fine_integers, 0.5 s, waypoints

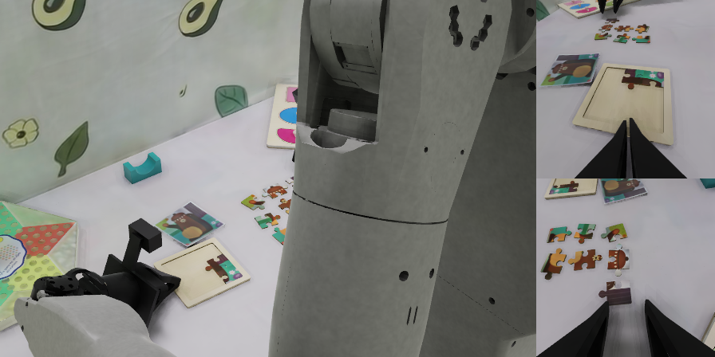R 475 -135 26, 4 73 -68, 99 -12 -7, 38. L 382 206 17, 12 -89 -45, -99 -12 -1, 3. Camera -329 611 823, 61 -51 -61, -64 -77 0
47471,-13476,2559,-18508,-15944,-7377,3757,38216,20630,1737,16535,-14708,10324,332

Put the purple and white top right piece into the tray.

46475,-12334,1008,-18480,-15912,-7349,3848,38202,20628,1739,16531,-14709,10314,372
